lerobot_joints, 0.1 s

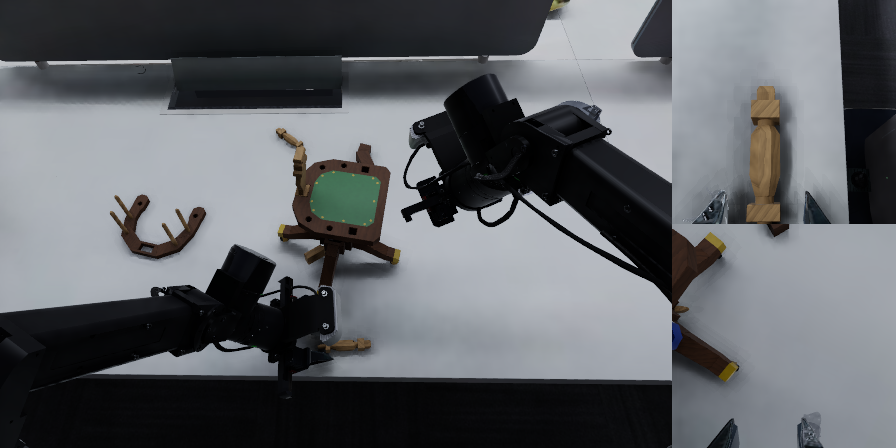R joints 26 97 87 -53 1 0, 385 -133 164, 39 17 -91, 40 -91 0, 30. L joints -33 96 42 -6 35 48, 236 37 16, 1 -70 -71, -100 -3 2, 35. Camera 4 4 707, 54 2 -84, -1 -100 -3
{"right_j1.pos": 25.7, "right_j2.pos": 96.7, "right_j3.pos": 87.1, "right_j4.pos": -52.6, "right_j5.pos": 0.7, "right_j6.pos": 0.0, "right_grip.pos": 34, "left_j1.pos": -32.7, "left_j2.pos": 96.1, "left_j3.pos": 41.6, "left_j4.pos": -6.4, "left_j5.pos": 35.5, "left_j6.pos": 47.7, "left_grip.pos": 40}

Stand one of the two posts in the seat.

{"right_j1.pos": 25.7, "right_j2.pos": 96.7, "right_j3.pos": 87.1, "right_j4.pos": -52.6, "right_j5.pos": 0.7, "right_j6.pos": 0.0, "right_grip.pos": 35, "left_j1.pos": -32.7, "left_j2.pos": 96.1, "left_j3.pos": 41.6, "left_j4.pos": -6.4, "left_j5.pos": 35.5, "left_j6.pos": 47.7, "left_grip.pos": 41}
